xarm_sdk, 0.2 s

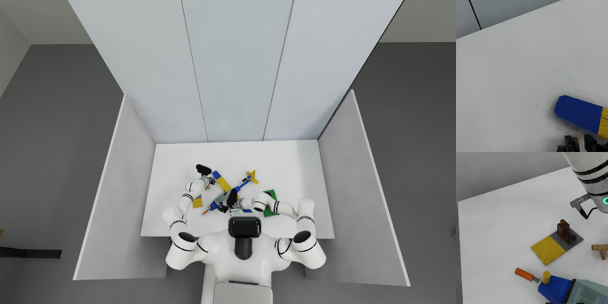R 275 111 122, 15 62 -77, 92 -38 -13, 28. L 474 177 38, 45 -22 -86, -44 -90 0, 18. Camera -90 41 1522, 46 2 -89, 0 -100 -2
right.set_servo_cartesian([275.4, 110.9, 121.8, -170.7, -38.6, 61.5])
right.set_gripper_position(377)
left.set_servo_cartesian([474.1, 176.8, 37.8, 179.8, -30.2, -25.7])
left.set_gripper_position(247)

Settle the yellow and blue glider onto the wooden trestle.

right.set_servo_cartesian([275.4, 110.9, 121.8, -170.6, -38.5, 61.4])
right.set_gripper_position(397)
left.set_servo_cartesian([469.4, 181.4, 43.8, 180.2, -30.0, -26.1])
left.set_gripper_position(243)
